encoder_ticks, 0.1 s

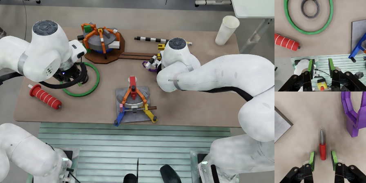R joints -1 -2 35 -143 2 142 -26, 386 -153 16, 0 0 -100, 86 -50 0, 37. L joints -29 -45 2 -150 2 106 -25, 282 265 207, 0 0 -100, 0 -100 0, 40. Camera -150 0 1036, 44 0 -90, 2 -100 1
2039,2025,2442,417,2075,3664,1753,37,1720,1533,2067,340,2071,3251,1759,40

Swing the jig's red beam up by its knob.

2039,2025,2442,417,2075,3664,1753,40,1720,1533,2067,340,2071,3251,1759,41
